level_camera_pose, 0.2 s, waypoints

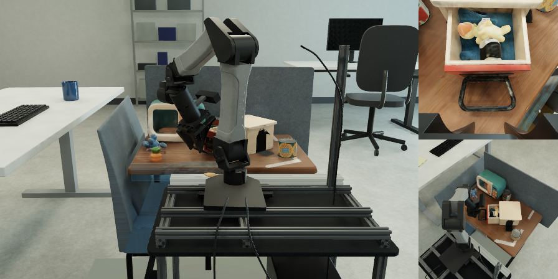R -47 353 1131, 40 87 30, 64 -2 -77, 47. Camera 402, 0 28 96, 100 0 0
R488588533540587530564498423047

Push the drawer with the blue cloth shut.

R489591534539587530564497423047
